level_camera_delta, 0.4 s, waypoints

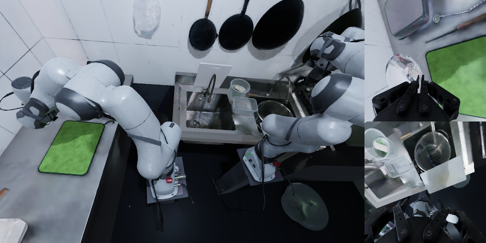R 754 607 634, -7 98 -16, 90 0 -44, 85. L -719 799 504, -33 94 11, 88 35 -31, 8. Camera 1274, 7 83 55, 100 -8 0

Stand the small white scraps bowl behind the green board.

R500500500500500500499 L429519396511491498492
